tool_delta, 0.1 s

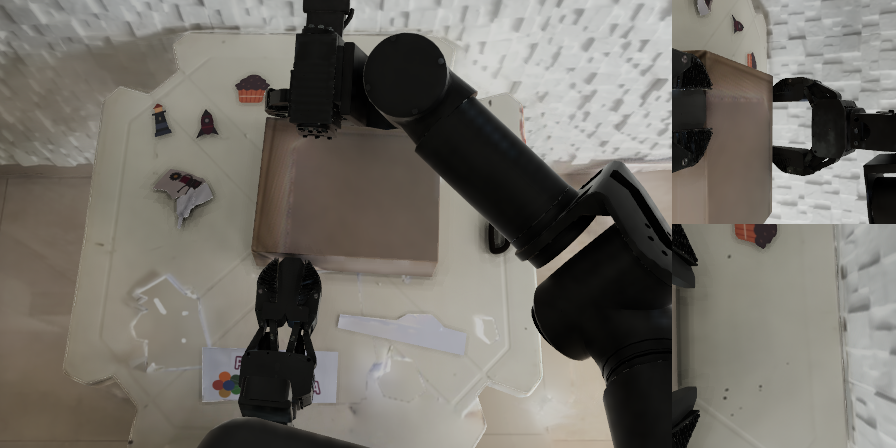R -17 788 417, 3 93 36, 100 0 -8, 77. L -63 762 191, 8 18 98, 100 0 -8, 0. Camera 843, -1 95 31, 100 1 0

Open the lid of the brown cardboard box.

R499499500500500500499 L501500500500500500500
